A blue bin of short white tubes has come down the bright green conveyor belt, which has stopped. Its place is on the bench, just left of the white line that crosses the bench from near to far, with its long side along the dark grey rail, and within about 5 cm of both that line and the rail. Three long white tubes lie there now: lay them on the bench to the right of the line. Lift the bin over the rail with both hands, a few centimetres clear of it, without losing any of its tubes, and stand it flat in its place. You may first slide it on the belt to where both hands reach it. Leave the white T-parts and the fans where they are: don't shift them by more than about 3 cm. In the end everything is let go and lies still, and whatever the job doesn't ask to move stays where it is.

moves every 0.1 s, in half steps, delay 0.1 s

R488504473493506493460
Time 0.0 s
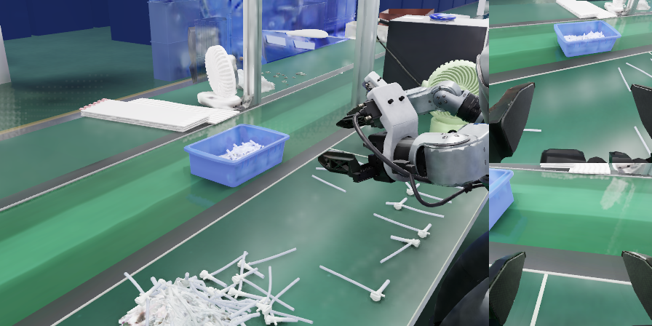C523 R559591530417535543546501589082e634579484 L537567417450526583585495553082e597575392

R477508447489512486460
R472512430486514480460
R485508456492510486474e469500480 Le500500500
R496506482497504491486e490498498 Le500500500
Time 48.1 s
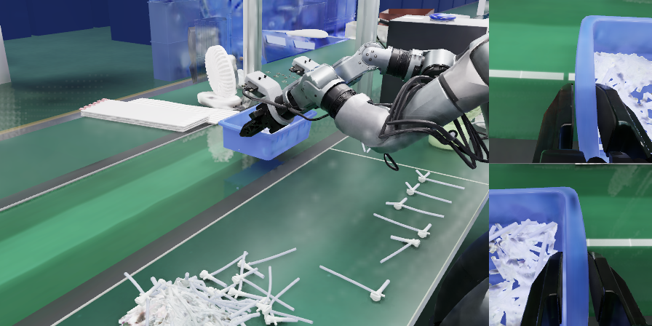C523 R528586532435561546559502581018e601555501 L501586491435560547557498582017e555564434

R509486483 L513482493
R509484483503498506490 L513480493
R513486482 L517482492
R519488476 L523484486
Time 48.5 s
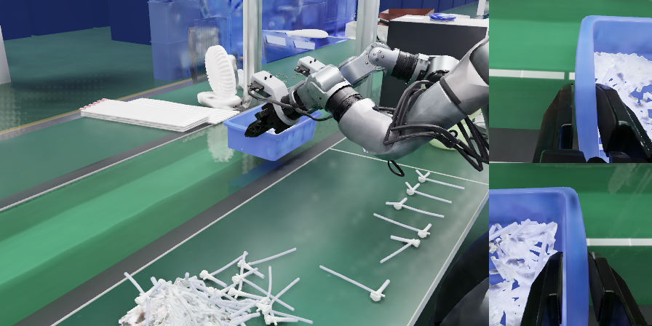C523 R532586530435560546559501581018e604559501 L505586489435560547557498582017e557567432

R519486476 L524482485
R519486476 L526484486
R522486476 L526484486
R520488475 L526486486
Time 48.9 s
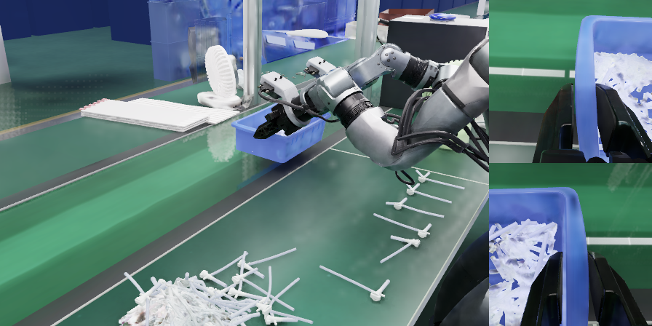C523 R536585526435560547558501581018e608563501 L509585485435559547557498582017e559570430

R512488480 L516486493
R512490480 L517486492
R516494479 L521490491
R522494476 L527492485
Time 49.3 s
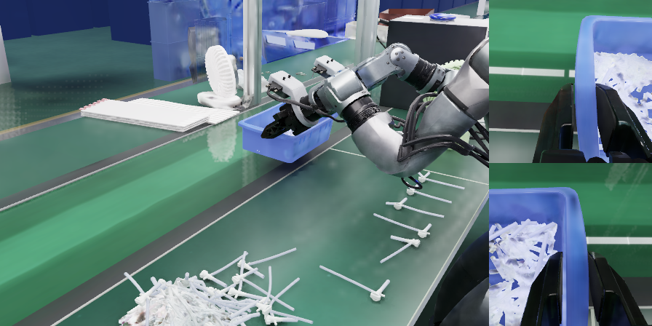C523 R540584524434559547558501581018e611566500 L513584483434559547557498582017e561572428

R523492475 L527490485
R523492475 L527490485
R523494475 L527490485
R522494474 L527490485
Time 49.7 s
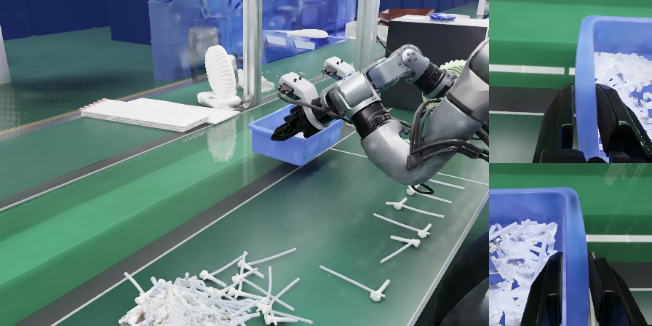C523 R545584520434559547558501581018e614569498 L517584479434559547557498582017e564575427

R513494482 L517492492
R515496480 L519492490e502504482
R519498479 L523494489e503504477
R525500476 L529496486
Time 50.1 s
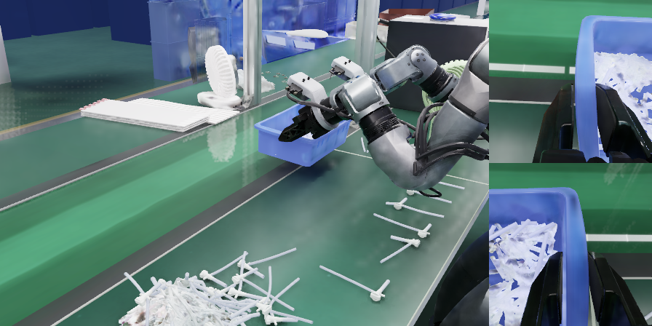C523 R548584517434559547559501581018e616571496 L521584476434559547557498582017e566577425

R525496476 L529494486
R525496474 L529494486
R525498474 L529494484
R525500474 L529496484e508504473
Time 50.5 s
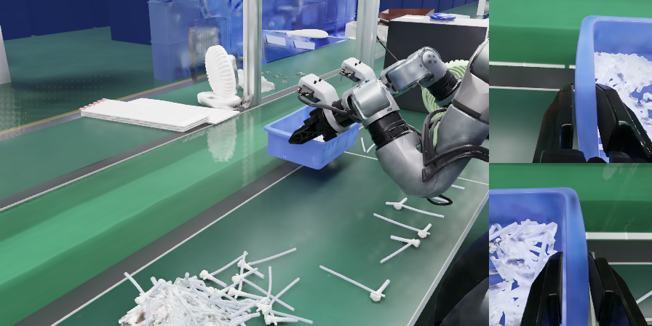C523 R553583514434558548559500581018e619573493 L526583473434558547557497582017e569578421

R515498480 L520496489e498500474
R515500480 L521498493
R520504478 L526504489
R525508474 L530506485
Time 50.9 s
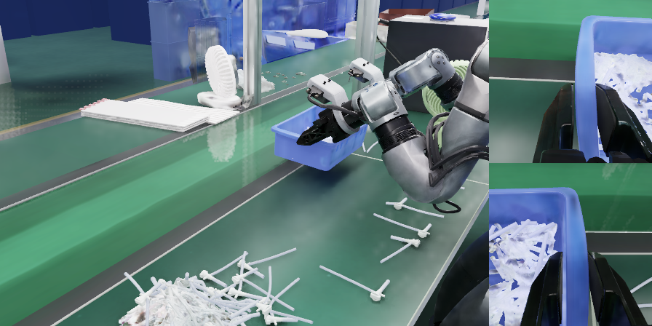C523 R556584512434558547559501581018e622575491 L529584471434558548557497582017e571579418

R525506474e527508493 L529504484
R523506472e527508496 L529504484
R523506472 L530504482
R525506474 L530506482e516502468
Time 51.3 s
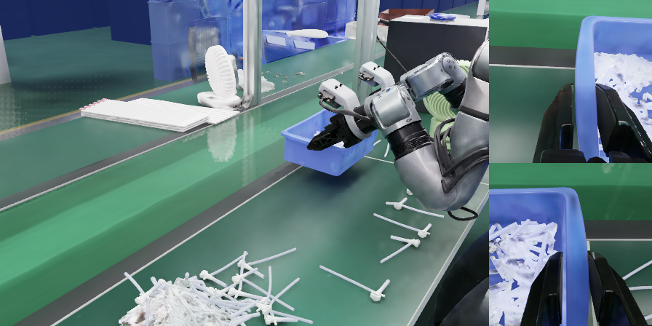C523 R561585508434558547559501581018e626577490 L534585467434558548557497582017e574580414

R517502481 L523504489e508500473
R514510483 L519510493
R514520483 L519520493
R512522483 L516520493
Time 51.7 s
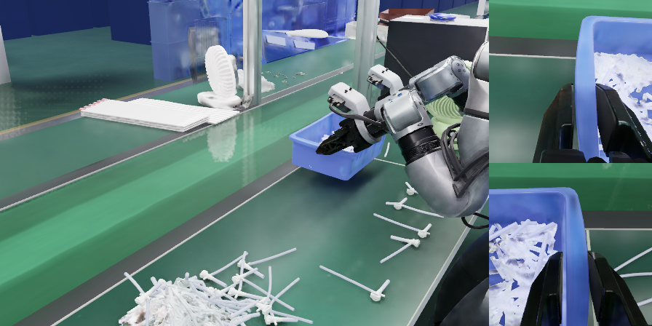C523 R564587506434559547559501581018e630578488 L537587465434558548557497582017e577581410

R505522487 L510522496
R503526489 L507526499
R503532489 L507530499
R500522492 L506520500
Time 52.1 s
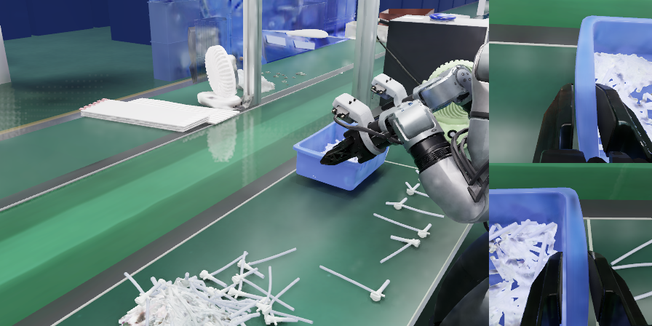C523 R566591505434558548559500581018e635578488 L539591464434558548557497582017e581581407

R499518493 L503516500
R499518493 L503518503
R500520492 L504518502
R499516493 L504514502e496492482
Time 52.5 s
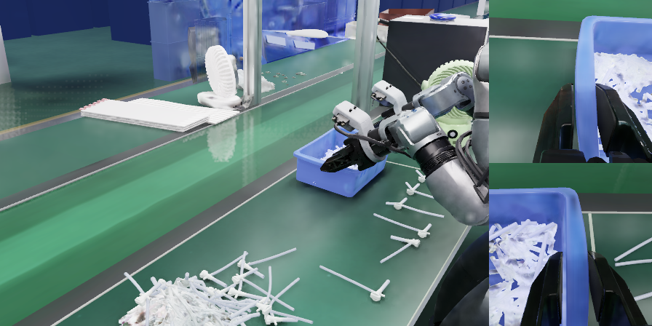C523 R566594505434558548559500581018e637578488 L538594464434557548557497582017e582580404

R500514492 L503514500e493492481
R500516492 L504516499
R502514490496500498523 L506516497499504496525
R502512490496500498523 L507514496497504497525
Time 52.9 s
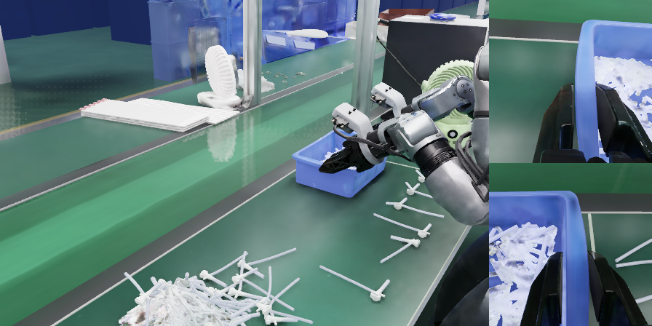C523 R565595505433557548559501581022e638578488 L538594465434556550558496581022e582580403

R504510490496500498518 L504512493497500497519
R507508499 L495510483494494500500
R507508499 L493510481493494501500
R506506500 L493510481493494501500
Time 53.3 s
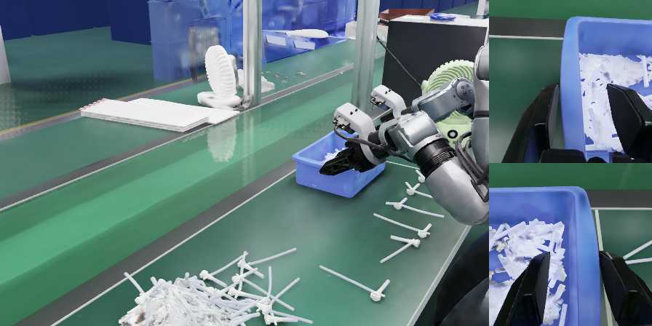C523 R565596503433558546558502581040e638578487 L541595466437558553561494579040e582580403

R503504500 L492506486494494503500
R497484503504500504500 L487486493501494507500
R493464507508500511500 L486466500507496513500
R484434510515500522500 L479434507517498523500
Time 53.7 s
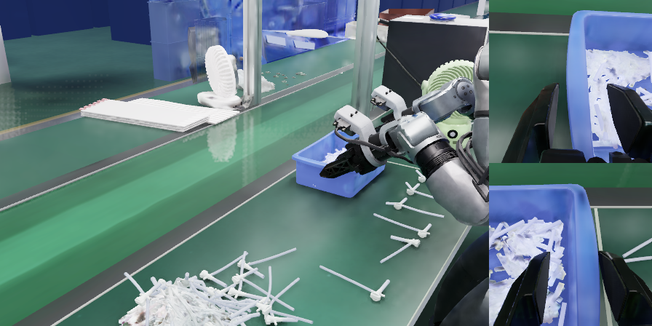C523 R565594503432556547558503582040e637578487 L540594466436556552560495580040e581580402

R478414515521500527500 L473412512521498530500
R486438511515500519500 L477434508515498522500
R494470506507500510500 L489466503508498511500
R500492503 L493490496
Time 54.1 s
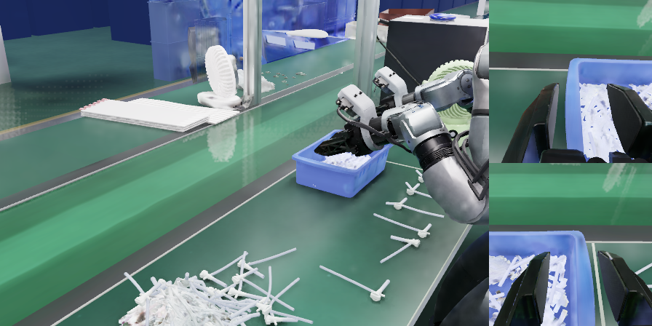C523 R562584505426544551557502582040e636578489 L537584468430544556561495579040e580579403

R500496503 L494494497
L494494497
L496496498
L497496500
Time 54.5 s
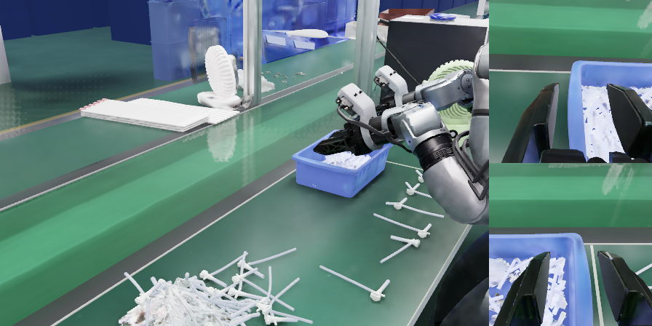C523 R562584506426543551558502582040e636578489 L537584467429543556560496580040e580579403

L497496500
hold
hold
hold
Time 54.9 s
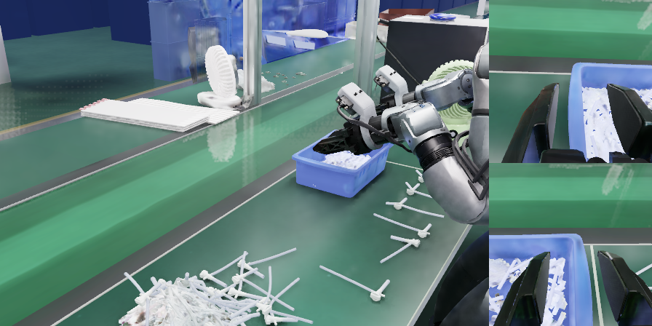C523 R562583506426543551558502582040e636577489 L536583467429543556560496580040e580579403

hold
hold
hold
hold
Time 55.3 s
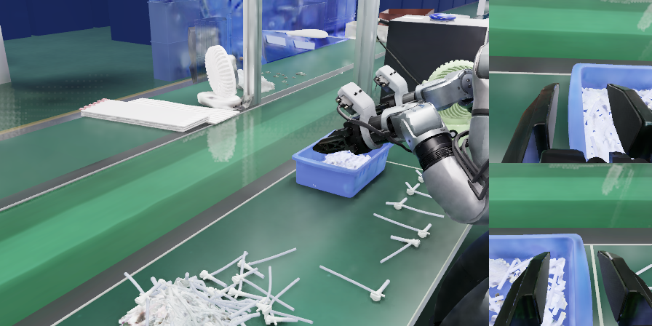C523 R562583506426543551558502582040e636577489 L536583467429542556560496580040e579579403

hold
hold
hold
hold
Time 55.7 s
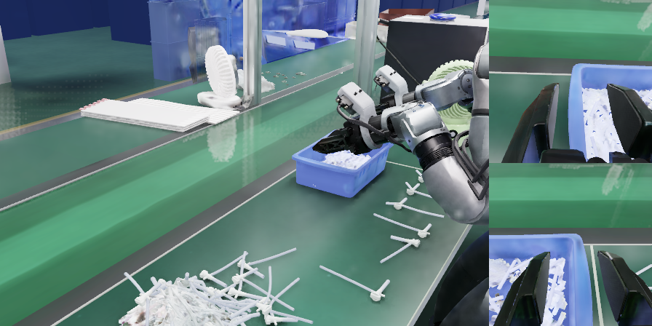C523 R562583506426543551558502582040e636577489 L536583467429542556560496580040e579579403

hold
hold
hold
hold
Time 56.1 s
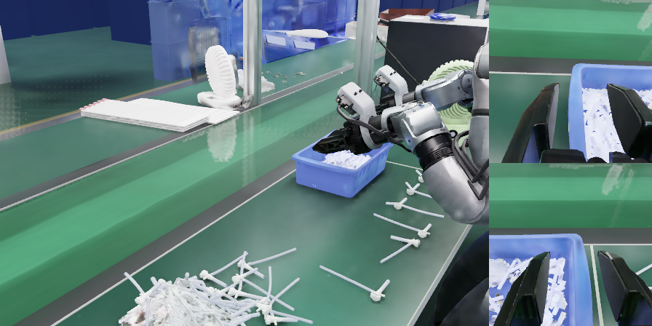C523 R562583506426543551558502582040e636577489 L536583467429542556560496580040e579579403

done
